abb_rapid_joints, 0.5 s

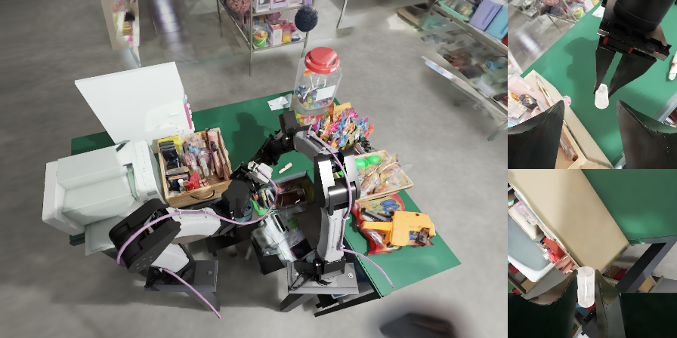R joints 15 115 84 -35 -39 52, 383 7 114, 15 69 -71, -41 -61 -68, 16. L joints -50 80 24 51 -33 24, 317 21 172, 96 -28 -7, -28 -85 -44, 51. Camera -175 13 937, 54 -1 -84, 1 -100 2
T_ROB_R: MoveAbsJ [15.0,115.4,84.4,-34.7,-39.0,51.9], vmax, fine, tool0;
T_ROB_R: g_MoveTo 16.3;
T_ROB_L: MoveAbsJ [-49.6,79.6,23.9,50.9,-33.1,23.8], vmax, fine, tool0;
T_ROB_L: g_MoveTo 51.4;

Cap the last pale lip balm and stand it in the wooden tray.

T_ROB_R: MoveAbsJ [15.1,113.7,84.5,-35.0,-40.5,51.5], vmax, fine, tool0;
T_ROB_R: g_MoveTo 0.0;
T_ROB_L: MoveAbsJ [-49.2,80.9,22.3,52.6,-31.0,27.4], vmax, fine, tool0;
T_ROB_L: g_MoveTo 52.2;
